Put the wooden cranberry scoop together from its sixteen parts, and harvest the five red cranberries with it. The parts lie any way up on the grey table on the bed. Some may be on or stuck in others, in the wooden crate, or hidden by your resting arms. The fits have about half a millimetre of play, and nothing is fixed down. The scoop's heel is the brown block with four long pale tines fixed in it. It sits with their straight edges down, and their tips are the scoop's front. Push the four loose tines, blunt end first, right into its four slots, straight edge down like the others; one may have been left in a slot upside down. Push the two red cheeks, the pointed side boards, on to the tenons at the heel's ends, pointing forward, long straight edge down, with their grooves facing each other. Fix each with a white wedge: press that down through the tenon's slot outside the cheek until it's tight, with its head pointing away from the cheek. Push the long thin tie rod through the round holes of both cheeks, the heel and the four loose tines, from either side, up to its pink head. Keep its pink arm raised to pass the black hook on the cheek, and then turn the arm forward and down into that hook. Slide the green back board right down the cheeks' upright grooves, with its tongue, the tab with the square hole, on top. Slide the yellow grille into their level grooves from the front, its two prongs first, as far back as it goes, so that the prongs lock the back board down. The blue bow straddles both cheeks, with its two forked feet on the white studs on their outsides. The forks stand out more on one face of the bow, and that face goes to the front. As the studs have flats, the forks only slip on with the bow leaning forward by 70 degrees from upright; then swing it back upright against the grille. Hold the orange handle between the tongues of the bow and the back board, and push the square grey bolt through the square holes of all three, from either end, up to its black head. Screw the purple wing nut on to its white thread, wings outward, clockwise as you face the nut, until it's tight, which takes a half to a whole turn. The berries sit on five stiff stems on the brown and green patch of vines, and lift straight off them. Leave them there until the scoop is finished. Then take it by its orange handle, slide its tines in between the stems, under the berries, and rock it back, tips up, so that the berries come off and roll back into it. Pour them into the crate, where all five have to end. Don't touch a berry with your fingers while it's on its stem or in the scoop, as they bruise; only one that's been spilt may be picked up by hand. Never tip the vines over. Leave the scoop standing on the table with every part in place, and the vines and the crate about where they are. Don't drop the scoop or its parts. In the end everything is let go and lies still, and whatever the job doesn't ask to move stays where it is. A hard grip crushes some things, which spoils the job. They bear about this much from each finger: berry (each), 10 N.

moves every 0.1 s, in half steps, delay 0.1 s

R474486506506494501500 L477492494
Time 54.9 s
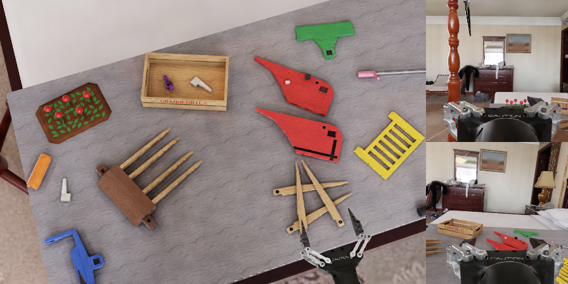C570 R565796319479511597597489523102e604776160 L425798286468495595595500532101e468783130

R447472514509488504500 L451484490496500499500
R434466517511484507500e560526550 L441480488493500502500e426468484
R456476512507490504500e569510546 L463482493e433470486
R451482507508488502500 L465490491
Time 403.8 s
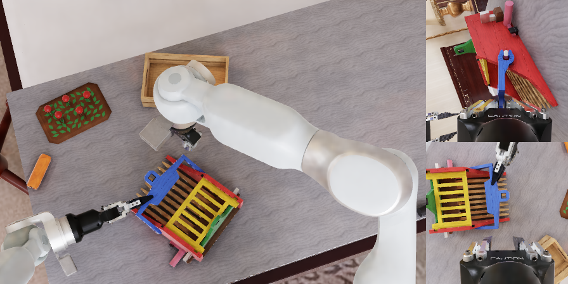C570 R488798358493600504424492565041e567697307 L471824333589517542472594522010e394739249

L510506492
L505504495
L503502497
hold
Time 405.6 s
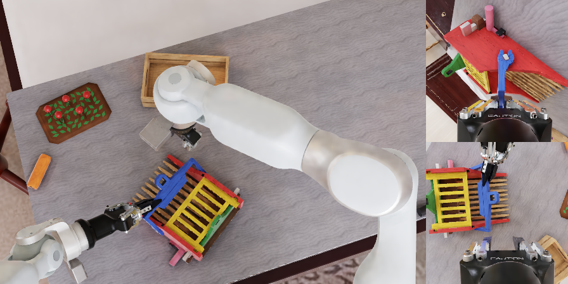C570 R488798358493600504424492565041e567697307 L475819331579537549440565547010e390725240

L511494488517500523491
L512494486517500523491
L512494486517500523491
L514496487515500522491
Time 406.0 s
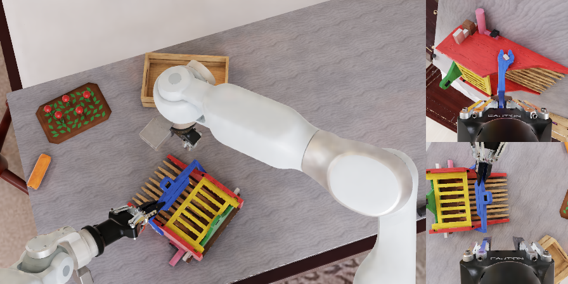C570 R488798358493600504424492565041e567697307 L477818329572543555430547554010e389721237

L514496487515500522491
L514498487517500525491
L514498487517500525491
L514500487515502522491e502492500
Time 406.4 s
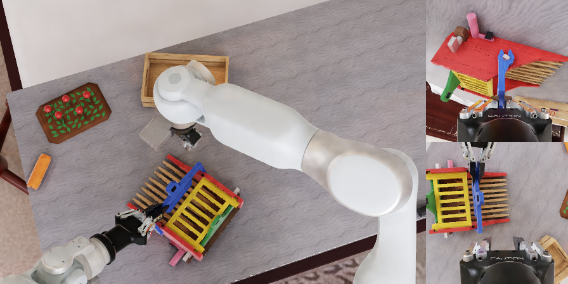C570 R488798358493600504424492565041e567697307 L480817327563548561423526559010e389717236

L514500487516502520491e501496502
L509500490509500513491
L509502490508500510491
L511502490511500515491
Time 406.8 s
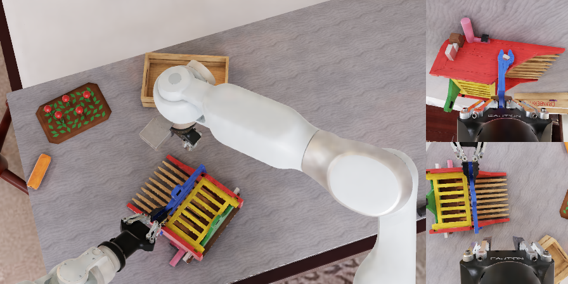C570 R488798358493600504424492565041e567697307 L481816326557549566421512560010e390715238

L513502489512500517491
L513502489512502517491
L508502492506502510491
L505502495
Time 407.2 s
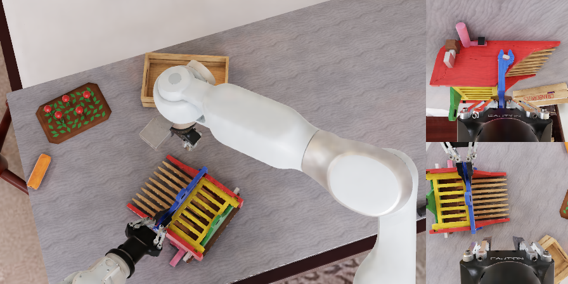C570 R488798358493600504424492565041e567697307 L483816325552549570420498560010e392714240

L503502497
L503502497
L503502497
L503502497
L503502497
L503502497
L503502497
L503502497
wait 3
L500500498500500500514
L500500498500500500513
L500500500500500500510
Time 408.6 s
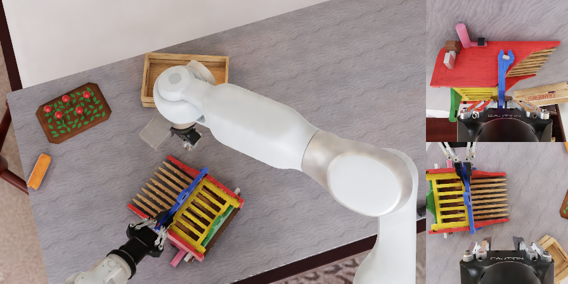C570 R488798358493600504424492565041e567697307 L484817324553550569421499561019e392714241

L497498505
L494498507
L497498505
L497498505
R530496495500504502500 L486488490
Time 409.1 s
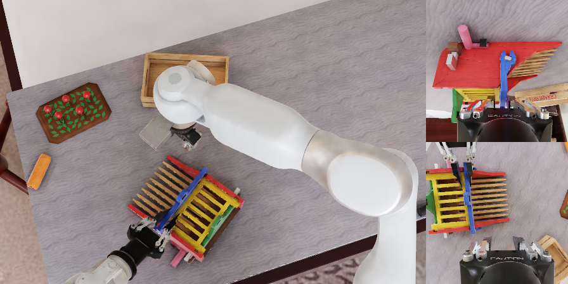C570 R488798358493600504424492565041e569697307 L484817324552550569421498561021e392714239

R560494492498506501500 L475478477
R576492492498506501500 L473474469
R573500487498506501500 L459478482498496500500
R574506485498506501500 L446482495496494501500
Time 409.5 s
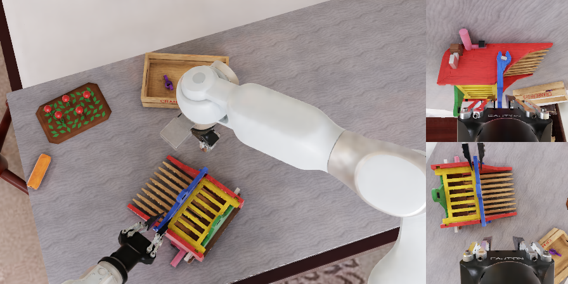C570 R501797356491600503427492568041e579695306 L477813319552550569421498561021e389712230

R575508487498506501500 L435484505496492501500
R547504493e547506493 L457488506e487504454
R545504492498504501500e545508492 L452498513498494501500e489508462
R555508485495504503500 L440504516497494503500
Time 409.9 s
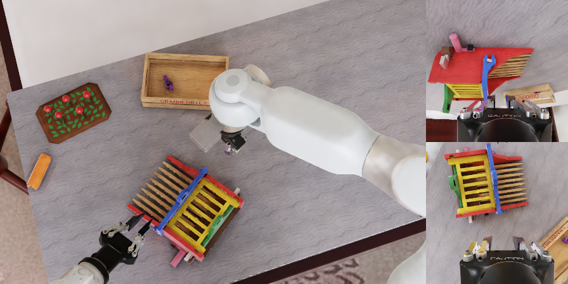C570 R512798354490599502430492571041e591695303 L468811320550553569419500559021e386710221

R573510489496506501500 L424504525497490503500
R547506493 L449504514496494501500
R546506491500502502500 L449504516498494501526
R559508488498504501500 L438508520495492503526
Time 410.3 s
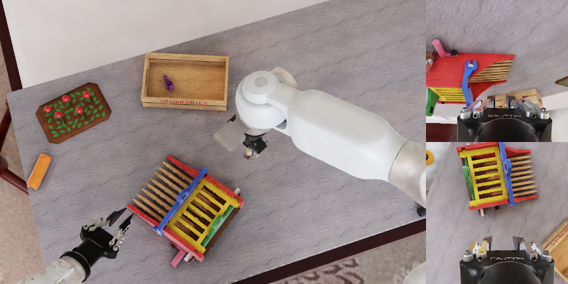C570 R523800353489599501432492573041e601696301 L456812323546555570417499555029e385711216

R573510487496506501500 L424510525495490503517
R546506491 L450504519498494501505e496510485
R546506491498504501500e546514482 L449508516495494503500e495512486
R559508488497504503500e556518474 L441508521495494503500
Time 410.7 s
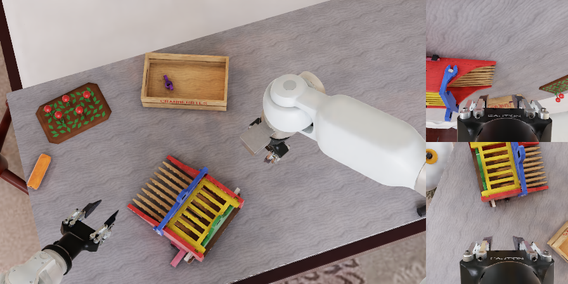C570 R534801351489599499434493575041e610698297 L445814326542559569414500551047e385711214

R569512486497506503500 L425508527497490503500
R546510491 L450506519498494501500
R544508490498504501500 L451508517496494501500
R558508490498506501500 L440514518495492503500
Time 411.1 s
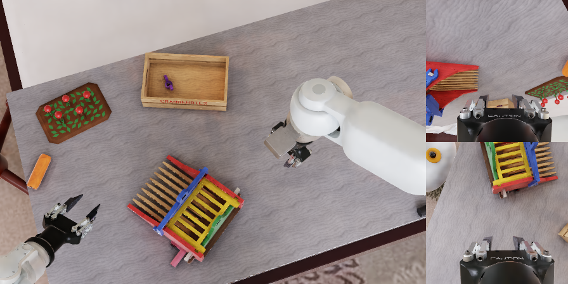C570 R545803349487599498436493577041e620700292 L434816330538561569412500548047e384712214

R573512489498506501500 L428514526495492503500
R546508489 L453510515496496501500
R546508489497504503500 L450508519497494503500
R557510487497504503500 L443514521495492503500
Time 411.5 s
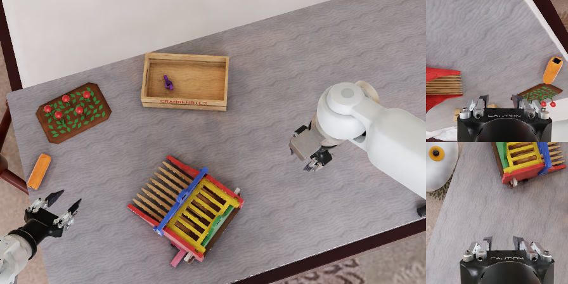C570 R556805347485599497439493579041e628703286 L422818334533564569410500544047e385712215

R571514488496508501500 L430516526495492503500e499512514
R544508490 L453510517498496501500e498512508
R545508492500504502490 L452512519498494501500
R558510490499504504490 L443518521495492503500
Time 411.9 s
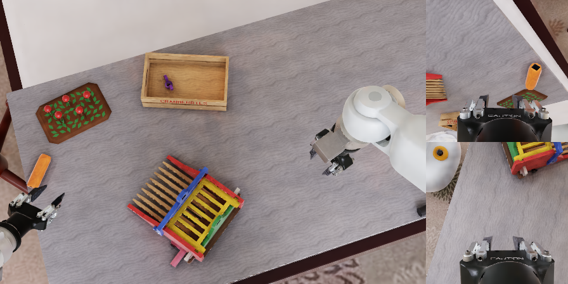C570 R567807346485599497442494581039e634706280 L411821338530566569408500540047e385713219

R570514484495506503493 L432520527495492505500
R544508490 L454512518496496501500
R547508495498506501500 L460516519498496501500
R560512490498506501500 L455526524498494501500
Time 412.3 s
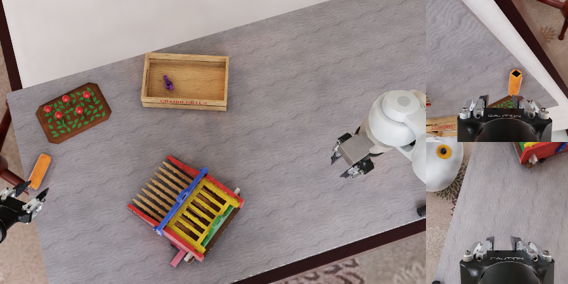C570 R578809344483598495444495583033e641711274 L401825342526569568407499536047e386714224

R573516487497508503500 L451532525495494503500
R543508492 L470518515
R543508494 L490504508e498510501
R558510491498504501500 Le497508495
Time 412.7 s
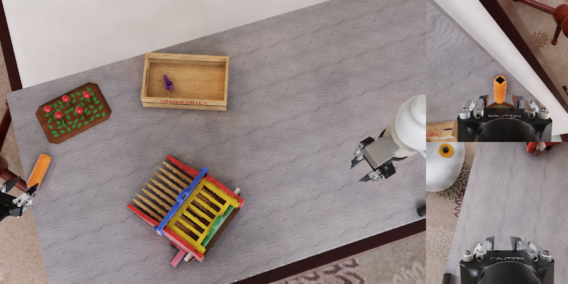C570 R589811342482598494446495584033e646715268 L395829345523571567406499534047e387716228

R573516487495508503500
R545510494
R543510494500506502500
R558512490500504502500
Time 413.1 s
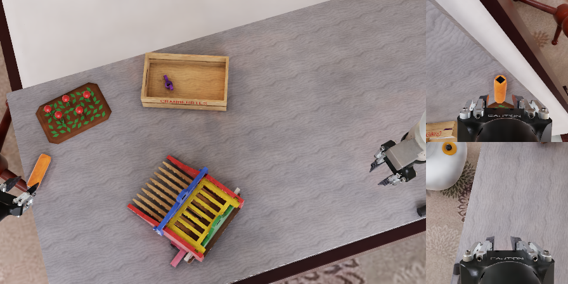C570 R601814340481598493450496586033e649720262 L395829345523571567406499534047e386717228

R571518487497506503500
R543510494498506501500
R543510494498506501500
R558512490498504501500
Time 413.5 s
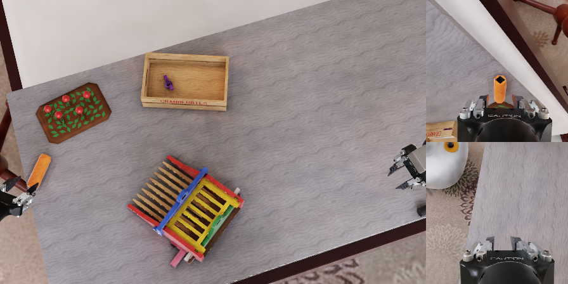C570 R611816339479597492452497588033e652724257 L395829345523571567406499534047e386717228

R573518487498508501500
R543512492500506502500
R543512494498504501500
R558514491497504503500
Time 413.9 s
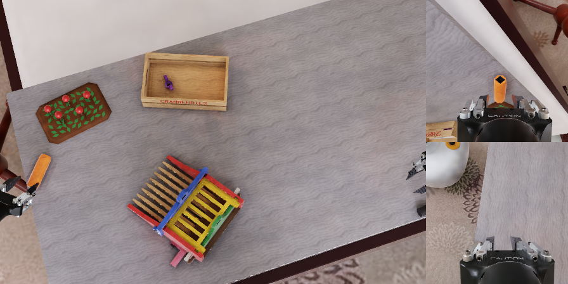C570 R622819337478597492455497589033e653728254 L395829345523571567406499534047e386717228

R571520487497508503500
R544516488498506501500
R544516490498504501500
R552518488498504501500
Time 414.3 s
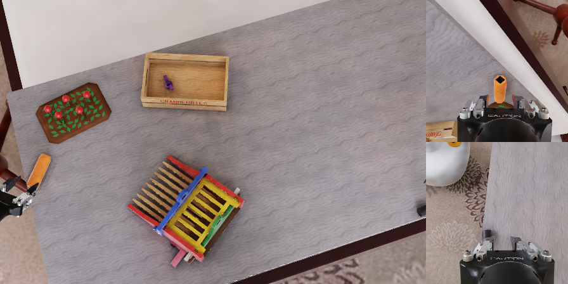C570 R633821336476597491458498591033e654730252 L395829345523571567406499534047e386717228

R557520485496508501500
R546516489498506501500
R537514493
R529516493498502501500
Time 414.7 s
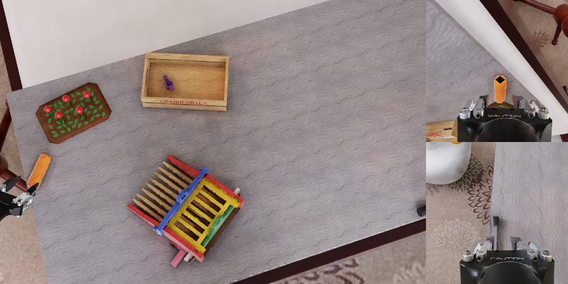C570 R643824334476597491461499592033e654730251 L395829345523571567406499534047e386717228

R521516491
R518512494498502500500
R515510496
R514508495
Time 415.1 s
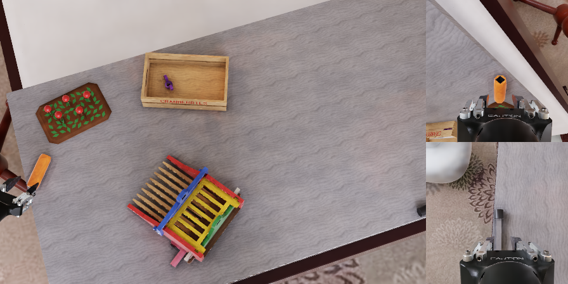C570 R647827333475596490462499592033e654730252 L395829345523571567406499534047e386717228

R512508495498502501500
R511508497
R511508497
R505504497
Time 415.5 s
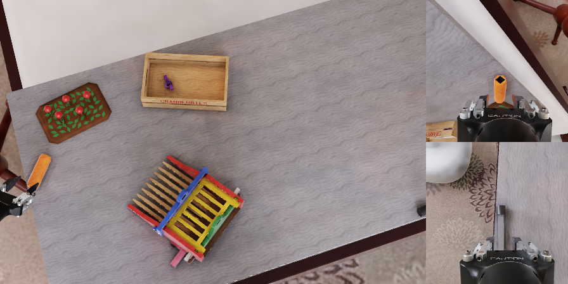C570 R649828332475596490463500593033e654729253 L395829345523571567406499534047e386717228

hold
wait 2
R495526497499500504500 L504518515
R491552496498500508500 L511534531
R495558488495500505500 L514538534
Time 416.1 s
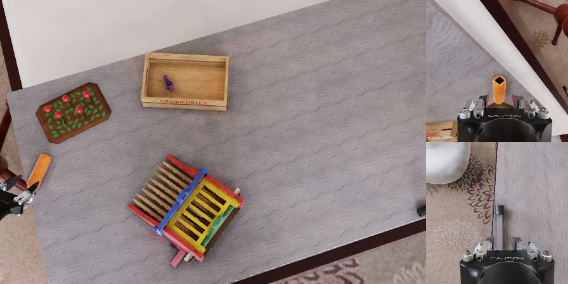C570 R647833333471595490463498593033e653728255 L396832348523571567406499534047e387719231

R498550489495500503500 L511532531500498500500
R496536493 L506524524
R500526490 L506516518
R499514496498500500468 L502506511502502500460
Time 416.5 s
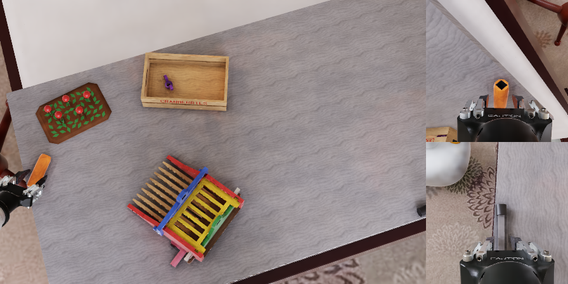C570 R647841332470595489463499593033e651726261 L397837353523571567405500533047e389722238

R499506498498498500468 L501502504502502500460
R500500500500498500480 L502500500500500502465
R500500498500500500489 L502500500500500502474
R500500498500500500489 L504500501500502500474
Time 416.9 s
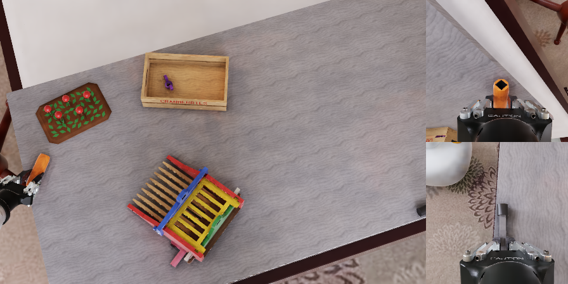C570 R646841332470595488462500593012e650726261 L397837353523570567405499533027e389723239

R500500498500500500489 L504500501500502500474
R500488498 L500488500
R500474500 L500474500
R497448505 L500446500
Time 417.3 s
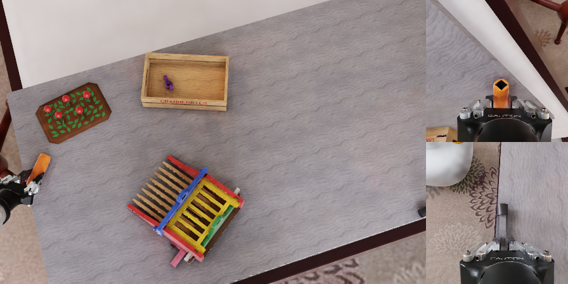C570 R647839331470595487462501593012e651726259 L397835353523571567406499533027e389721238

R497428505 L500428500
R494452509 L501450502
R493484511 L504484501e495500486
L503504495e496508493
